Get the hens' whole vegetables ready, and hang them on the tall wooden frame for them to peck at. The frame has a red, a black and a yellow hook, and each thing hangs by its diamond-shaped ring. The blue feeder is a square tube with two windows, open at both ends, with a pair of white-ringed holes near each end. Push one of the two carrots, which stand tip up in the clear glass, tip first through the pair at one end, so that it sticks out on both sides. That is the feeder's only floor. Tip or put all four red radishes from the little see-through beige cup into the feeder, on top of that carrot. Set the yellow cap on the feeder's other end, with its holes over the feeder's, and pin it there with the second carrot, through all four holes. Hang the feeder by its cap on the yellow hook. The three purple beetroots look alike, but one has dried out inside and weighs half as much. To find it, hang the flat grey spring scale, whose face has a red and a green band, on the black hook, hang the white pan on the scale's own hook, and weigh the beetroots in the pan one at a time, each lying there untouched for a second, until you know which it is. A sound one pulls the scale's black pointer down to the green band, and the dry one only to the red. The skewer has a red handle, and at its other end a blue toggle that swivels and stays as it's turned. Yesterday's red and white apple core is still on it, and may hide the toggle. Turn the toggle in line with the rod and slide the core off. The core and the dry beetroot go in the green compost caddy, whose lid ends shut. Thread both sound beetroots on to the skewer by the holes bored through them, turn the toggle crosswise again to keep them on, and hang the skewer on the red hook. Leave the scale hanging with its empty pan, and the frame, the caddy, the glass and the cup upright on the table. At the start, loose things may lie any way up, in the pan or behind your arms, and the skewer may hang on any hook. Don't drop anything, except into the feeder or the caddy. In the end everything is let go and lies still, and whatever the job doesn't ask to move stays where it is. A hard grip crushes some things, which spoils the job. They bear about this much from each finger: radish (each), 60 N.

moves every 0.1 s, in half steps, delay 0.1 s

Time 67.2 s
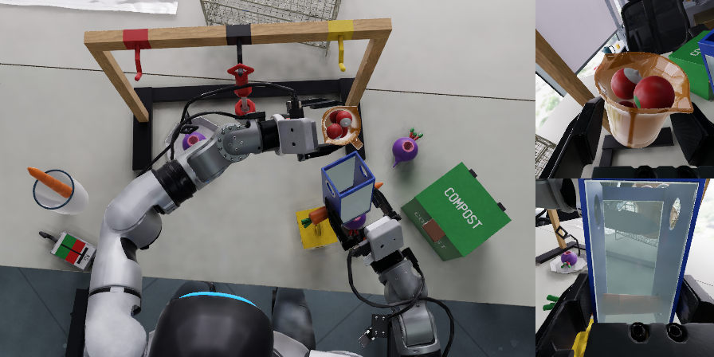C576 R529693297454506589589499546060e556689211 L530683322597515521513541410055e450676283

R502498502494496501490 L504438496515508490490
R502496502 L502442498515506490490
R504498504496498500490 L504442496515506490490
R504498504494498501490 L502442496515506488490
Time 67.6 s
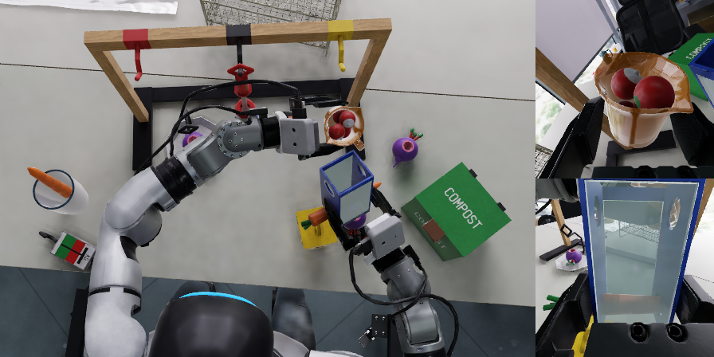C576 R529693297451509587587501549060e557688212 L530680320597515517509545411055e451674283

R504498504494498501490 L503440492515506488490e500494502
R504500502 L503444494513506489490
R504498502 L502448498509504489490
R504498502 L502460498507502489490
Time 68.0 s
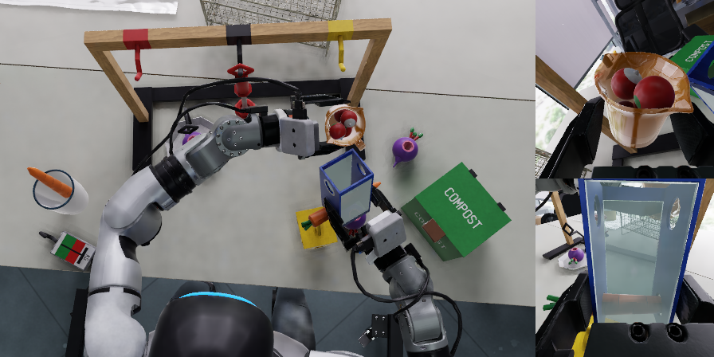C576 R529693297450512586586503550060e558687213 L530677320598514516507549413055e451673283

R504498502 L502460500507502489490
L502458500507502489490
L502458500507502489490
L502466500505500491490
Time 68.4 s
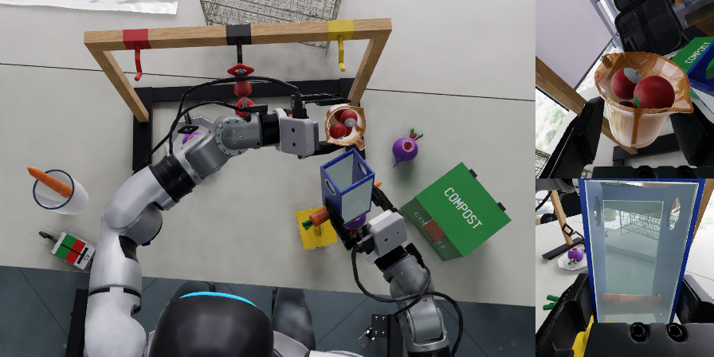C576 R529693297450512586587503550060e558687213 L530676320598513515507550413055e451673283

L502478500503500494490
L502486500
L500492502
hold
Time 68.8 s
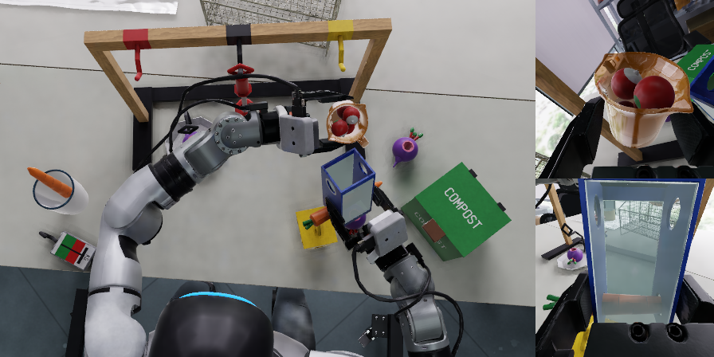C576 R529693297450512586587503550060e558687213 L531672319598510515508551414055e451672283

hold
hold
L500500500498500496490
L500500500497498494490
L500500500501496492490
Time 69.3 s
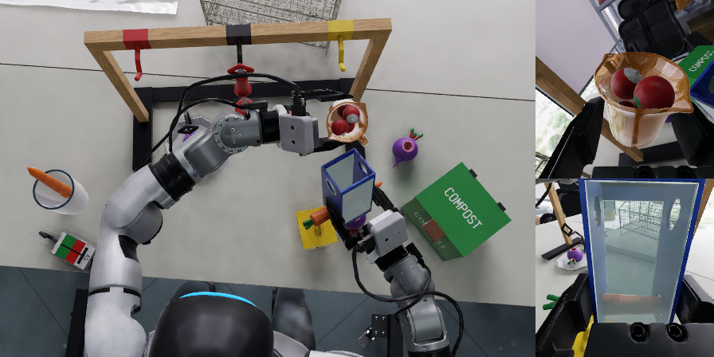C576 R529693297450512586587503550060e558687213 L531672320598509515509551414055e451673283

L500504498505496491490
L501502494515498492490
L501502492526498495490
L503502488534496499490
